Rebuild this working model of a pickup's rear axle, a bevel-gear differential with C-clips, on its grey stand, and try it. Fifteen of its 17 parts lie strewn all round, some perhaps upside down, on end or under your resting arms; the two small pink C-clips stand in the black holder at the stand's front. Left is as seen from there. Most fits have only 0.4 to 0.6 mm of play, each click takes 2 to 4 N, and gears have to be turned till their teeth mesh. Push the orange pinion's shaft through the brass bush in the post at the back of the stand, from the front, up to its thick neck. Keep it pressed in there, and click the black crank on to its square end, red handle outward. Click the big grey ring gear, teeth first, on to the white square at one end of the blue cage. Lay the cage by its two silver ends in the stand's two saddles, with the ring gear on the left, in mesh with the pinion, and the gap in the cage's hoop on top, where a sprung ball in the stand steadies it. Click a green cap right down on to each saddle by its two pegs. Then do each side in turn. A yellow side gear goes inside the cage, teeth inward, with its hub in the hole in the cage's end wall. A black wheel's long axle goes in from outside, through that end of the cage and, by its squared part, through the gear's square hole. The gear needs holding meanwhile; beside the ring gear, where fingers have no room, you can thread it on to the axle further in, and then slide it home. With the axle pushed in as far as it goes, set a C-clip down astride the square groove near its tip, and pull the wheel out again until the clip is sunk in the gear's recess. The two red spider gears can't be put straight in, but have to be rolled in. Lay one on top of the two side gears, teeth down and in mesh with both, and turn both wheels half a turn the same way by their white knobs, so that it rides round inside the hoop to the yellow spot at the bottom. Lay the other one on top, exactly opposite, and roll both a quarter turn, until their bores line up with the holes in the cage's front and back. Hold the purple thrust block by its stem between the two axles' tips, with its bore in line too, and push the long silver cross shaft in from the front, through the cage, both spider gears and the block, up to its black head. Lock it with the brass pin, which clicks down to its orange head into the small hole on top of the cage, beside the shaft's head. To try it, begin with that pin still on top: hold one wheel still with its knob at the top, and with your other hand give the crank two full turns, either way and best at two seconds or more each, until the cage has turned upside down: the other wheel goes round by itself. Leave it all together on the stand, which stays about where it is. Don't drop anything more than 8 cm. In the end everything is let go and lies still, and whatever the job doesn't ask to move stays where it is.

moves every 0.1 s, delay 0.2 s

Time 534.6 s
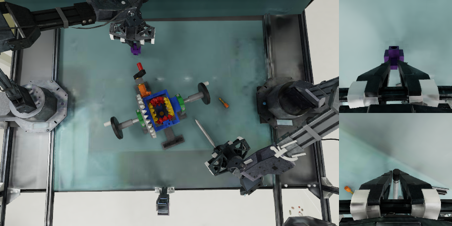C581 R545686246484596522418500443013 L470677345496600497600504492011

R458447476491510508490 L514435476501497497490
R454452474491510509490 L515438470501496497490
R454469475492510509490 L517451464501495497490
R456483478493509508490 L518463461501494497490
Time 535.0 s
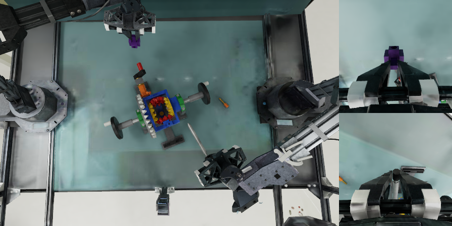C581 R530668237478596516412488454013 L474655337496600496600504500011

R461490482494507507490 L517473464501495497490
R470504491496505505490 L517480463501495497490
R477515498497502503490 L516485460501494497490
R481522501498501502490 L517488459501494497490
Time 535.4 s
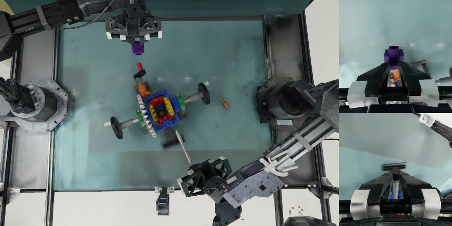C581 R520668233475596514410482461013 L478650327497600496600504508011

R486512501498501502490 L518488457500494497490
R492503500 L518490457500493497490
R497497500 L518491458500493497490
R498495500 L517493457500494497490
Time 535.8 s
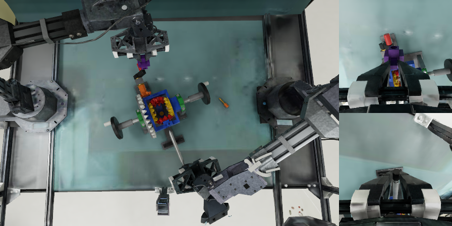C581 R516675233474596513409481462013 L483649313498600496598503518011

R498496500 L518495457500494498490
R498495500 L518496458500493498490
R498495500 L518496458499493498490
R498496500 L516497462499494498490
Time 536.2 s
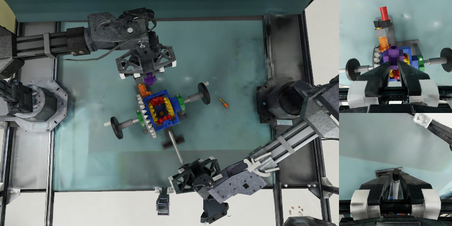C581 R516675233474596513409481462013 L488648299500600496596502528011

R498496501 L514497466499496499490
R499496500 L512497471499497499490
R499496500 L508497481
R500496499 L506501487500499499490
